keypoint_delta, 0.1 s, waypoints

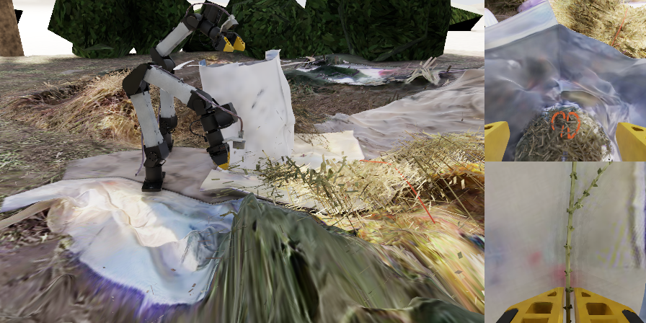R -55 523 1638, 35 93 -8, -12 -5 -99, 5. L -22 144 2067, 74 45 -50, -56 -1 -83, 75. Camera 628, 0 29 96, 100 -1 0

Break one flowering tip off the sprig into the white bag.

R507442506543477501551475512 L501500500497502497501502505
